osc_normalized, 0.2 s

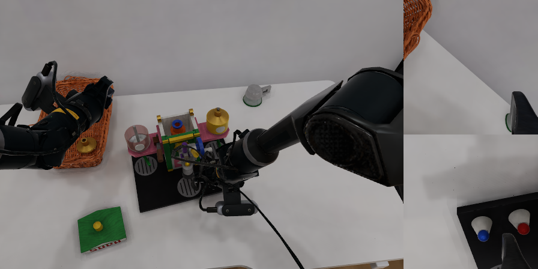R 344 -96 53, 35 -1 -94, 1 100 0, 25. L 470 154 254, 88 -24 -42, 17 -66 73, 17. Camera 8 -5 695, 60 -7 -80, -11 -99 0

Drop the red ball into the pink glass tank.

[0.012, 0.000, -0.034, 0.000, 0.000, 0.000, 0.52, 0.000, 0.000, 0.000, 0.000, 0.000, 0.000, 0.66]
